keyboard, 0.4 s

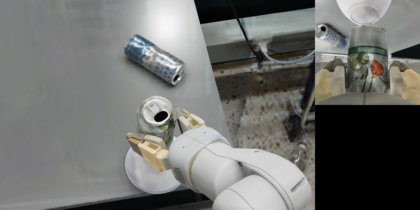R -4 774 389, -51 56 66, -80 -3 -60, 81. Camera 938, 0 87 49, 100 0 0

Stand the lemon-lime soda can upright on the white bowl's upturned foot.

> a1 f2 i1 q1 l1 x7
